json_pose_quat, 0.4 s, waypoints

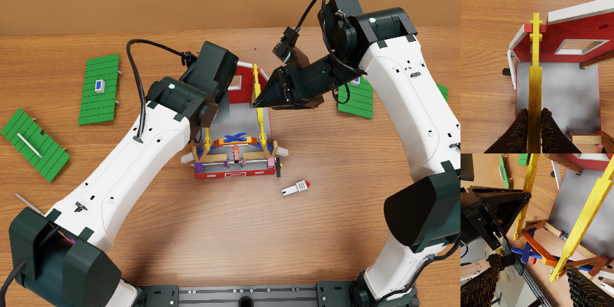R 365 -46 258, -8 74 -67, 30 -62 -72, 60. L 397 81 197, 50 0 -87, 4 -100 2, 11. Camera 67 33 789, 35 0 -94, -2 -100 0
{"right": {"position": [0.365, -0.046, 0.258], "rotation": [0.407, -0.899, -0.156, -0.029], "gripper": 0.060}, "left": {"position": [0.397, 0.081, 0.197], "rotation": [0.006, 0.965, 0.024, 0.260], "gripper": 0.011}}

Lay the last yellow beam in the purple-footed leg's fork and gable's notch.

{"right": {"rotation": [0.408, -0.899, -0.157, -0.029]}, "left": {"position": [0.399, 0.080, 0.190], "rotation": [0.002, 0.968, 0.022, 0.250], "gripper": 0.000}}
